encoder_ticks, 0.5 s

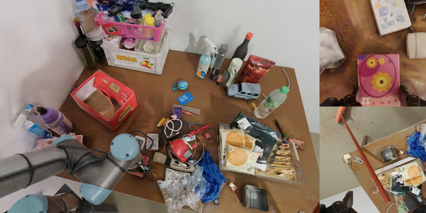R joints 44 -126 110 -94 -71 -41, 372 -372 434, 47 -1 -88, 3 100 1, 88. L joints -89 -84 -148 -38 90 -196, 300 175 27, 0 -1 -100, 29 -96 0, 68. Camera 231 5 809, 42 30 -86, 58 -81 0
2547,613,3298,979,1244,1586,88,1031,1088,366,1620,3070,-179,68

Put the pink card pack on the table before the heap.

2547,613,3298,979,1244,1586,88,1030,1067,358,1648,3070,-180,28
